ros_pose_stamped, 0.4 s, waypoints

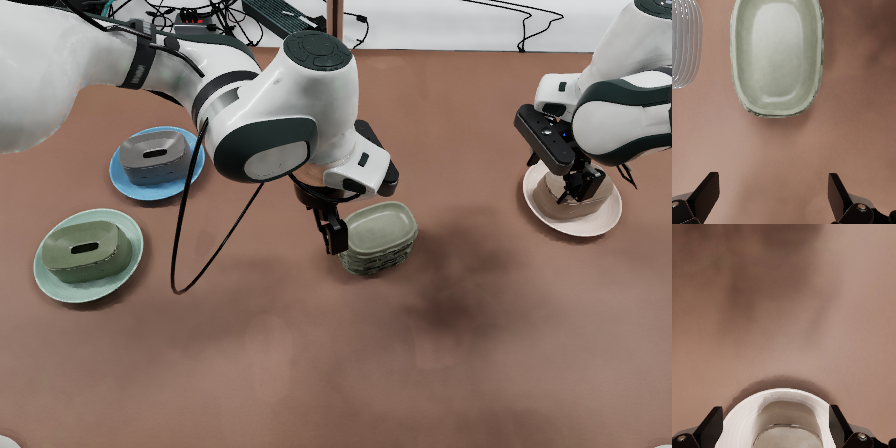R 492 -384 129, 0 0 -100, 92 39 0, 88. L 377 21 148, -1 -1 -100, -92 -39 1, 88. Camera 0 0 802, 51 0 -86, 1 -100 1
right_pose: {position: {x: 0.4922, y: -0.3836, z: 0.1295}, orientation: {x: -0.552, y: -0.834, z: -0.001, w: 0.001}}
right_gripper: {position: 0.0881}
left_pose: {position: {x: 0.3771, y: 0.0207, z: 0.1479}, orientation: {x: 0.833, y: -0.553, z: -0.002, w: 0.005}}
left_gripper: {position: 0.0884}

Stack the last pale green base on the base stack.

finished: true
